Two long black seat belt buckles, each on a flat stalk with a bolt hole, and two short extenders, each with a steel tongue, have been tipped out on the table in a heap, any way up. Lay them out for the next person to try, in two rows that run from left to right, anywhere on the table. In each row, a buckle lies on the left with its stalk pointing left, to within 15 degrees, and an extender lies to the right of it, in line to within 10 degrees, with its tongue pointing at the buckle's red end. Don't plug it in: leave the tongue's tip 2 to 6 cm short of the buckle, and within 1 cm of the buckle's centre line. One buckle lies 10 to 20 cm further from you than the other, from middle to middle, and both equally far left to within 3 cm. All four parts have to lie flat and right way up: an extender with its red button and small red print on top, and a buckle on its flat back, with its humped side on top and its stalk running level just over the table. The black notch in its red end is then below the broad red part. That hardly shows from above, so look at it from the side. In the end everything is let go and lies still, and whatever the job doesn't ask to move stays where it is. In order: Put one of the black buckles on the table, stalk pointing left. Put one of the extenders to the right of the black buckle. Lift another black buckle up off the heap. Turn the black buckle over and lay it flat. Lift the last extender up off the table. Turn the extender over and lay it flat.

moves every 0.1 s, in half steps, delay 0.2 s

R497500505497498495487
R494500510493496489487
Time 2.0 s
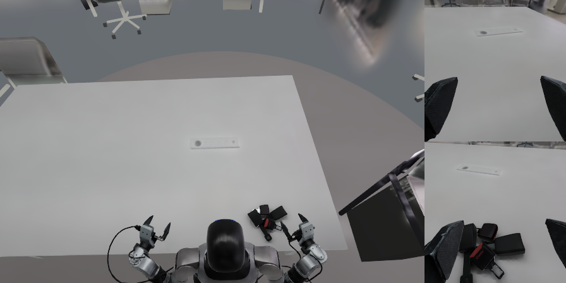C558 R577757318464528589593503536083e562765254 L438760318537524590593494463082e453770254

R488502521486492472492
R482504529479488462500e552462493
R477508536473484453500e568448501
R470512540469480454500
R466516540469476454500
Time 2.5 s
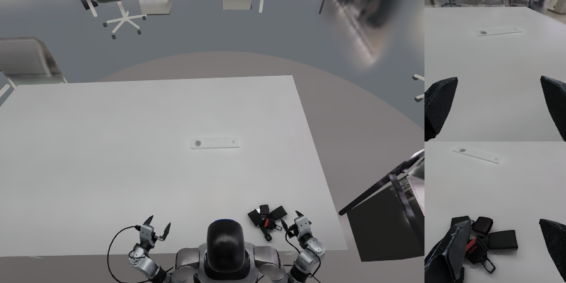C558 R575758322467544584591491541070e568760255 L438760318537524590593494463082e453770254

R475522534467476452500
R478526531467474454500
R482530529466474456500
R483532526467474460500
R487534525469476462500
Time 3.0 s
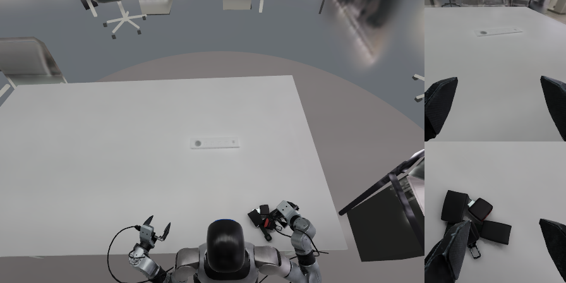C558 R567762330472573562571473565070e584746264 L438760318537524590593494463082e453770254

R488536519469478470500
R489538513470478474500
R490534510472480477500
R492532510475480481500
R494532508474480483500
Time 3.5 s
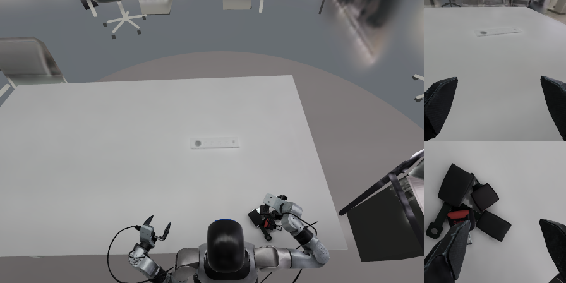C558 R563768335483591538547473584070e589732280 L438760318537524590593494463082e453770254

R495534505474480483500
R496532511477480481500
R499534513477478481500
R494542512471474480500
R495546513469470478500
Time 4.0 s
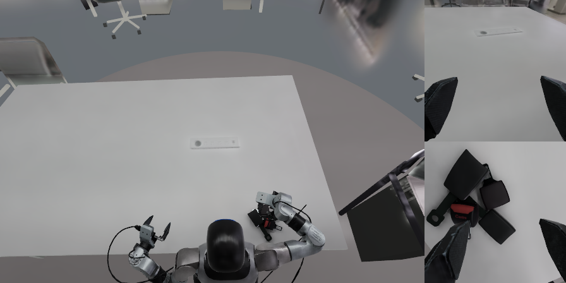C558 R559775336489598518529486595070e586728293 L438760318537524590593494463082e453770254

R491550514467466479500
R493548516467466481500
R499534515476476485500e465496547
R500520516485482489500e473486535
R501504512493494495500
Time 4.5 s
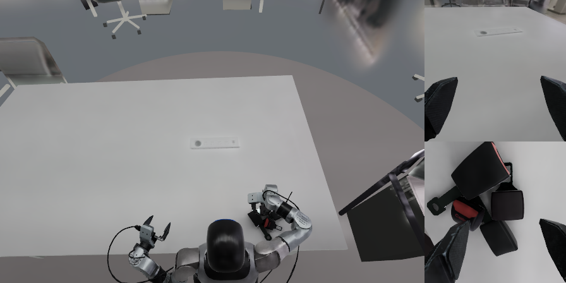C558 R556787337501600490503510599070e579732305 L438760318537524590593494463082e453770254

R498500509
R497490513
R493486516507500503500
R494486518507500503500
R494486518507500503500
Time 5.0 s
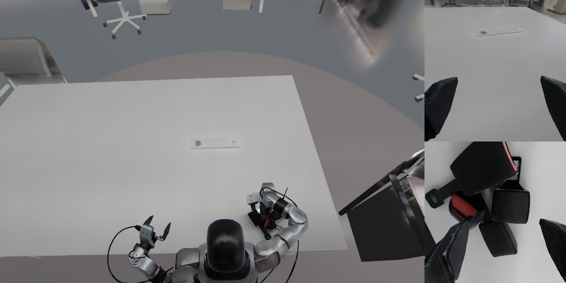C558 R557790337506598483499517598070e577731309 L438760318537524590593494463082e453770254

R495488513507500503500
R496492509
R499496506
R501498504
hold
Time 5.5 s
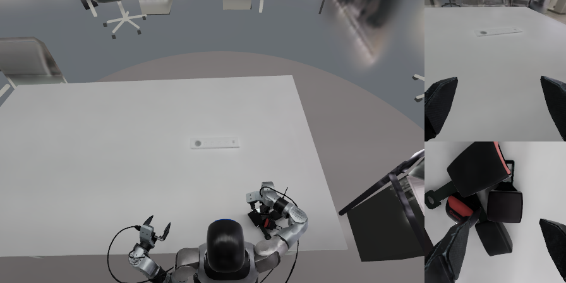C558 R556789339505599485498515599070e576731309 L438760318537524590593494463082e453770254

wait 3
R500500500500494500506
R498500500500488500506
R493502504500470498500
R489506507497456497500
R487508507497442495500
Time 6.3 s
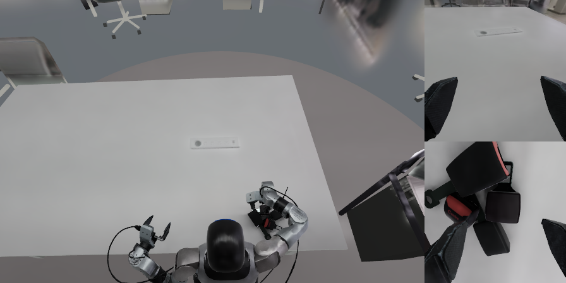C558 R555788339504599486494514599075e576730309 L438760318537524590593494463082e453770254

R483510506497436495500e485486516
R484510502497432495500e485482518
R483512496493432495500
R481514488489432496500
R482510494490432494500
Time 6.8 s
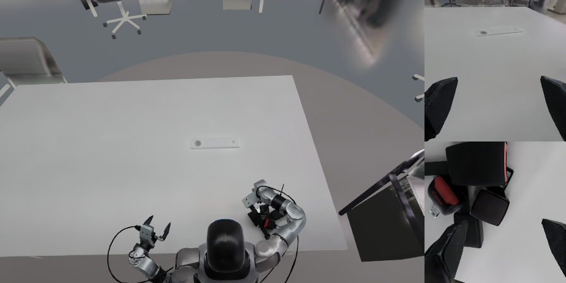C558 R552788341512599490454515587075e574728312 L438760318537524590593494463082e453770254

R485506495490432492500
R484506493490432492500
R486504491488434492500
R487504489488434492500e474486520
R485504487486434491500e470482521
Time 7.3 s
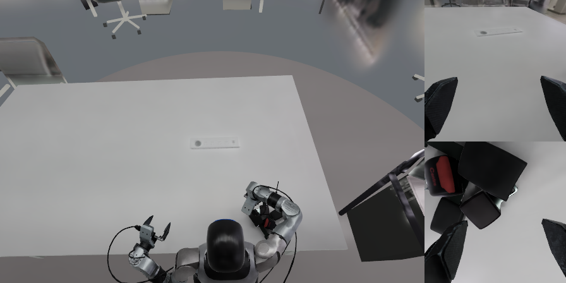C558 R547790340519598490418521554075e570728315 L438760318537524590593494463082e453770254

R487506480483434489500
R488508476481434490500
R489502480481436490500
R487500480481434490500
R487498478481436490500
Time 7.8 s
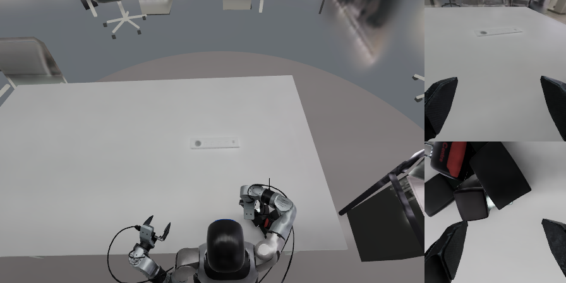C558 R543789337527596492404528507075e564725319 L438760318537524590593494463082e453770254

R491498477481440490500e463482517
R491498477483444489500e462480515
R498502480486458491500
R502506481488472492500
R504504489493484495500
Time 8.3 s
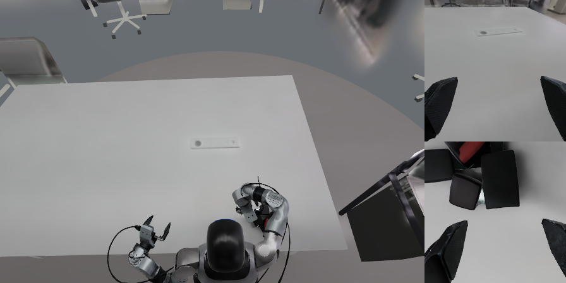C558 R539788334535594495413530462075e557723323 L438760318537524590593494463082e453770254

R503502495497492497500
R503502497
R504502499
R504502499
R504502499
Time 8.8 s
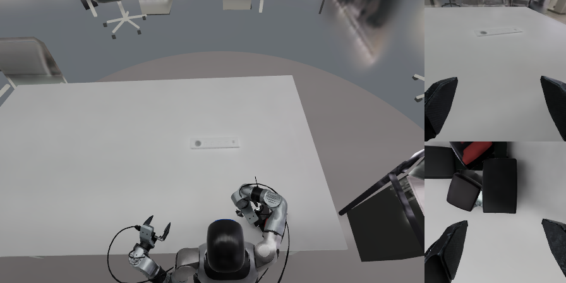C558 R539788333536593495417530454075e556723323 L438760318537524590593494463082e453770254

hold
hold
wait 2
R506508499498500498500
R510516498
R518532496494502501500
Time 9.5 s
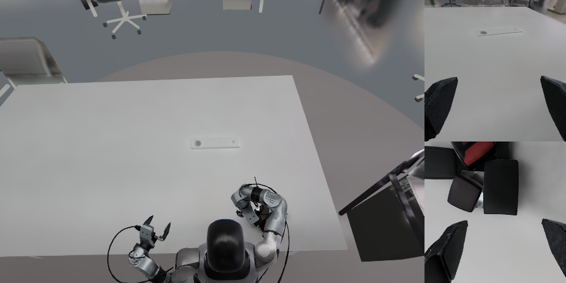C558 R540788332537593495417531453075e556723323 L438760318537524590593494463082e453770254

R523542495494502501500
R522540497
R515532501
R510526500
R510526500
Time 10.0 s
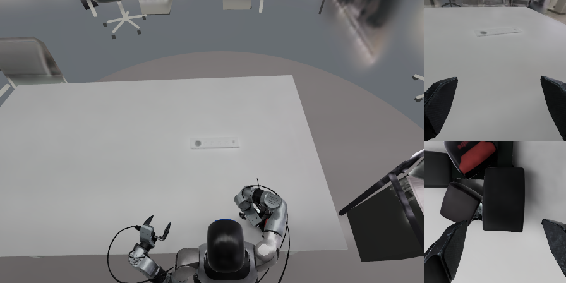C558 R544795331537592491417529452075e557728323 L438760318537524590593494463082e453770254

R510526500
R510526500
R508520500
R506516499
R502508500
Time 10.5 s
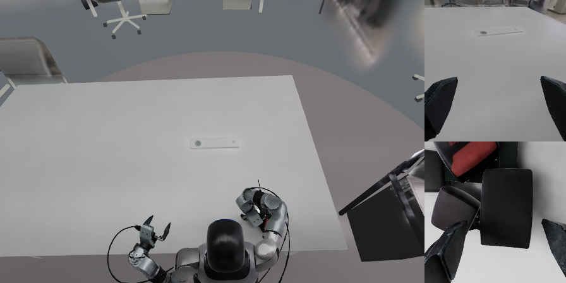C558 R546801331537592492417529452075e557731322 L438760318537524590593494463082e453770254

R502504498
R500502500
hold
R500502500498502500460
R500502498498500500460
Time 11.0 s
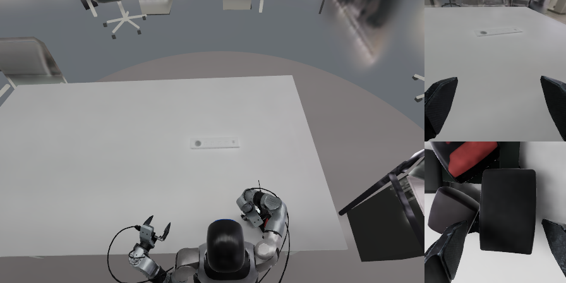C558 R547802331537592492417529452075e557732322 L438760318537524590593494463082e453770254

R500502498498500500466
R502502498500500500476
R502500498500500500476
R502500500500502500476
R500494500
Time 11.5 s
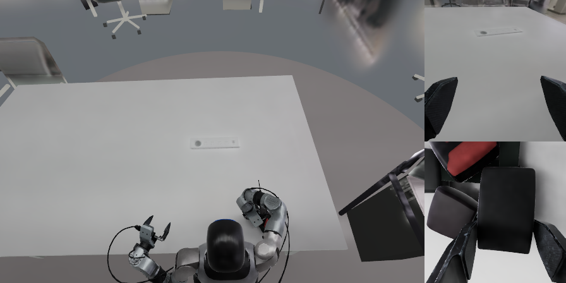C558 R546802331537592491417529452052e557732322 L438760318537524590593494463082e453770254

R496488499
R494464499
R490440500
R486428509503510503490
R478430513503520505490
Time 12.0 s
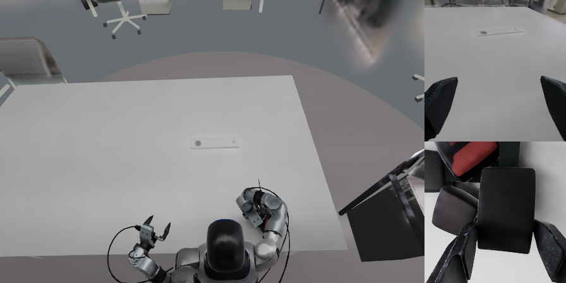C558 R546799331537592492417530453052e557730322 L438760318537524590593494463082e453770254

R469450527508536508490
R459470536511550512490
R455486547515560513490
R450490550516564515490
R445492549516566515490
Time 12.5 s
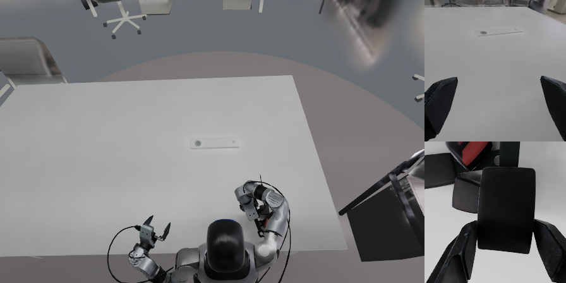C558 R541788337531594490408528474052e557723323 L438760318537524590593494463082e453770254

R445492547514566515490
R446494541512568516490
R449496538512568516490
R447498530507568515490
R447498528505568515490
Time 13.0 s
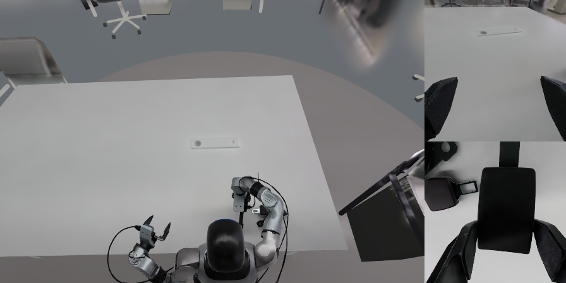C558 R530789346518598488404520522052e552725324 L438760318537524590593494463082e453770254

R446498524503570514490
R447496520503570514490
R446498514501568514490
R447498512499568515490
R446500506497568513490
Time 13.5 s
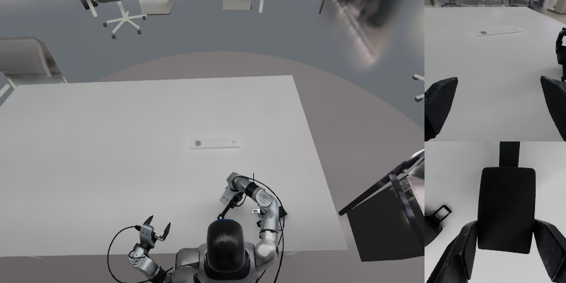C558 R520790350504599486425512565052e547728325 L438760318537524590593494463082e453770254

R448502504495570513490
R448504497492570512490
R449504493490568512490
R450506489490562510490
R454508488490558510490
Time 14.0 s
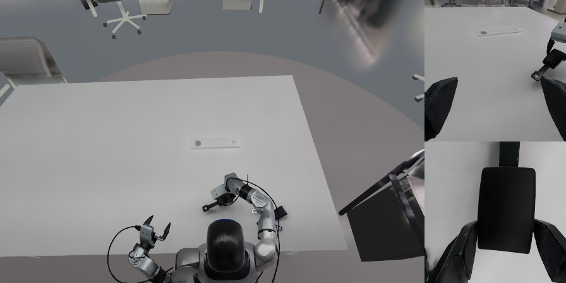C558 R509793350489598485465511593052e543731325 L438760318537524590593494463082e453770254

R465514491492544508490
R474518495495530505490
R484522500499516504490
R488522503501506504490
R493520504
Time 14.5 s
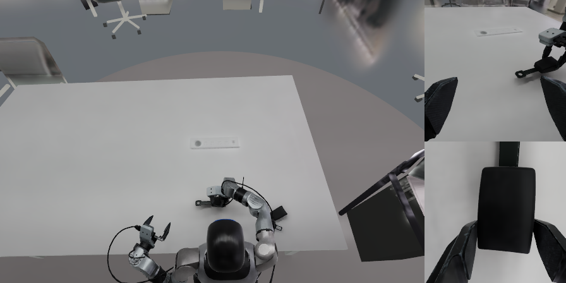C558 R503798347480597484497516599052e539736324 L438760318537524590593494463082e453770254

R491518506
R493512506
R497506507
R497500505
R497498505
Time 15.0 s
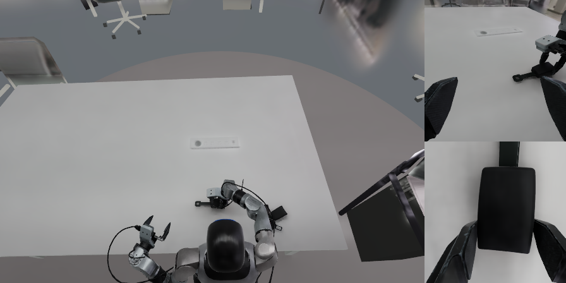C558 R502803347477596484500517599052e537739323 L438760318537524590593494463082e453770254

R497496503
R497496503
R497496503
R498496502
R498498502
hold
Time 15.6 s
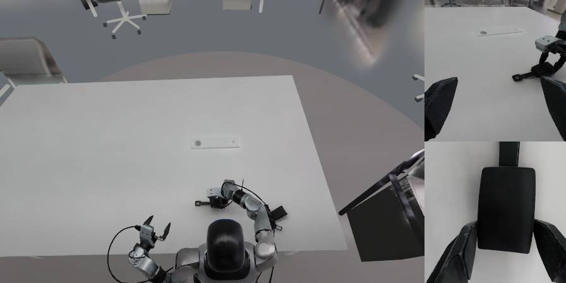C558 R502803348477596484500516599052e537739322 L438760318537524590593494463082e453770254

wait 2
R498504500
R498510500
R500508500500502500519
R502508498498502498519
R503506497498502498515
R506506499
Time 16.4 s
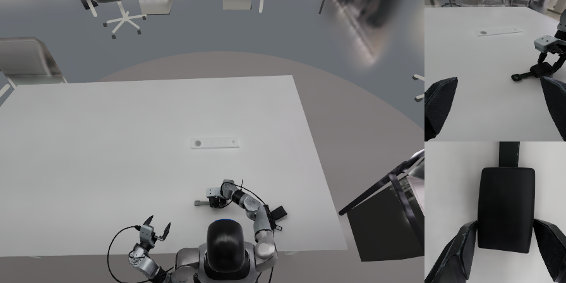C558 R501803348477596485499515599061e536740322 L438760318537524590593494463082e453770254

R506506499
R506506499
R506504499
R504492499
R502480500
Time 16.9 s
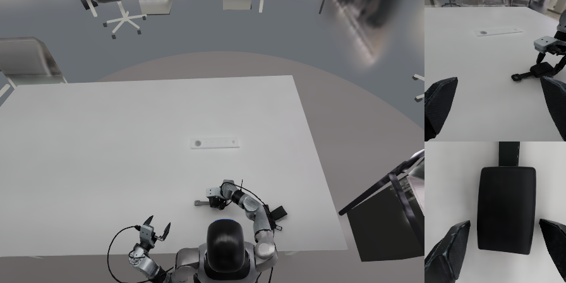C558 R501804348478596485499515599069e536739322 L438760318537524590593494463082e453770254

R504452499500498500500
R501428496500496502500
R510428488502484502505
R513440475504472499505
R518468461508454498500
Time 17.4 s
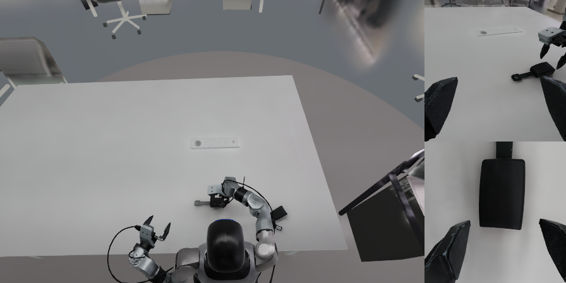C558 R504796349480597487498513599070e540735324 L438760318537524590593494463082e453770254

R527488457512444497500
R534500458516436496500
R534504458516434496500
R536504461515434495500
R532502462513432495500
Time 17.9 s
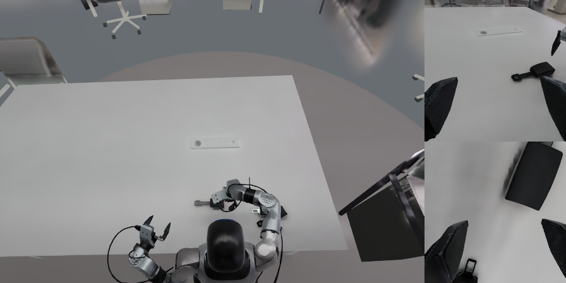C558 R512790342487598488465507593074e551728324 L438760318537524590593494463082e453770254

R536500467513432493500e538494487
R535502465511430493500e536496486
R538500469510432492500
R536500469508432492500
R539500471506432488500
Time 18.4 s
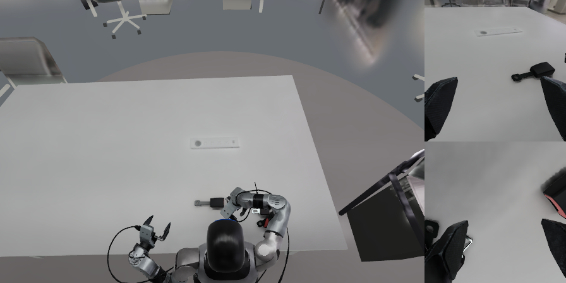C558 R521791334498600493425503566074e560725321 L438760318537524590593494463082e453770254

R541500470504432489500
R541500470501432487500
R543500472501434487500
R543500472499434486500e520498487
R543500472497434486500e520500487
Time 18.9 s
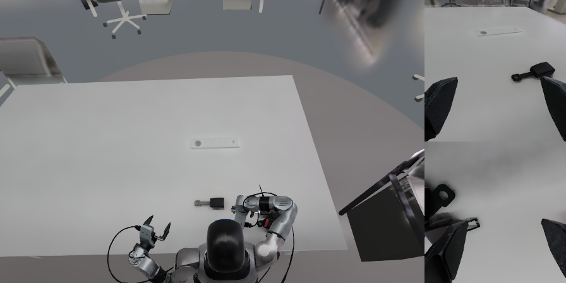C558 R531791329509600499403509523074e565721319 L438760318537524590593494463082e453770254

R542498476496434484500
R540496479495432485500
R544498478492434483500
R546498477490434482500
R546498477489436480500
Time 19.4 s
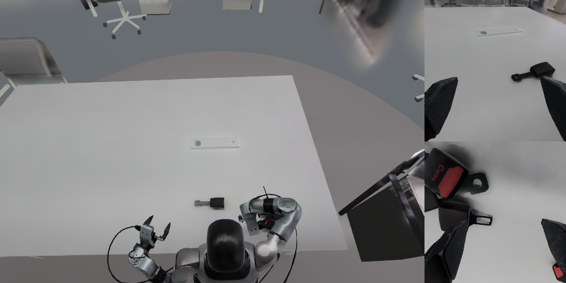C558 R541790324520598504406520474074e568719317 L438760318537524590593494463082e453770254

R546496477487436480500
R547496479485438481500
R549496481485438479500e509506494
R547496483485442479500e507510496
R540494487485446481500
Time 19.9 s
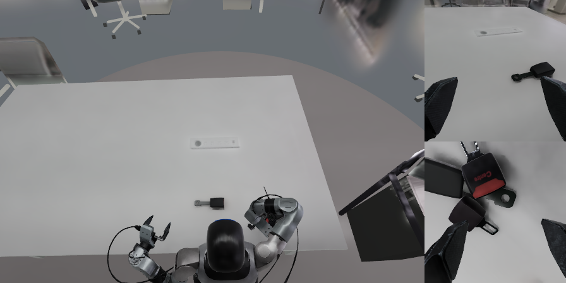C558 R551789321530595509432528432074e569717316 L438760318537524590593494463082e453770254

R529494491489460486500
R521498491492472490500
R510500492494486493500
R505502493495494497500
R502502491
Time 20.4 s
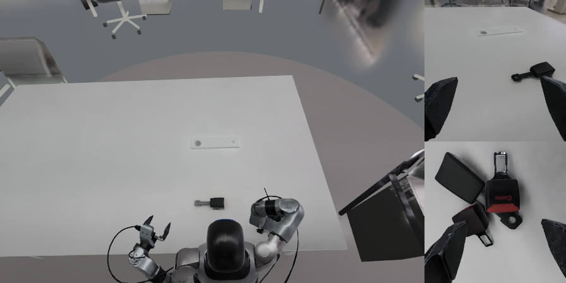C558 R558788320538592513460529413074e569718316 L438760318537524590593494463082e453770254

R500502492
R501502494
R501502494
R501502494
R501502496
